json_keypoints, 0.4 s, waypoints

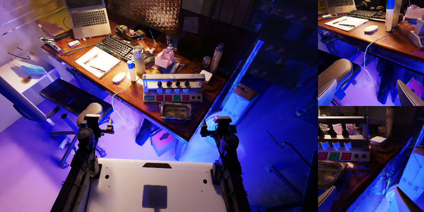R 242 -282 104, 97 10 -20, 9 -100 -2, 88. L 233 291 83, 96 -2 -27, -3 -100 -4, 88. Camera -177 -36 839, 56 3 -83, 5 -100 -1
{"right": {"points": [124.8, -293.8, 128.1, 236.7, -228.8, 104.9, 246.8, -336.1, 102.7]}, "left": {"points": [117.6, 292.6, 115.6, 231.5, 236.8, 80.9, 234.5, 344.5, 84.7]}}

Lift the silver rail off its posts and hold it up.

{"right": {"points": [150.4, -299.4, 135.3, 259.5, -244.8, 111.5, 271.9, -308.8, 110.7]}, "left": {"points": [133.2, 264.5, 127.0, 248.7, 231.4, 99.5, 249.4, 287.9, 93.2]}}
